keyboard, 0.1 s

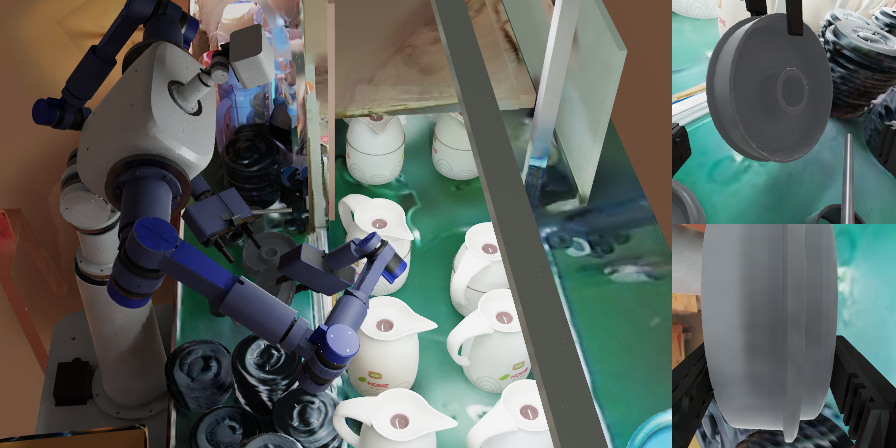R -107 1627 1409, -62 74 24, 77 63 5, 42. L -215 1617 1506, 59 40 -70, -68 -22 -70, 81. Camera 1774, 0 71 70, 100 0 0

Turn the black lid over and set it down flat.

R> a2 f3 w3 k1 x42
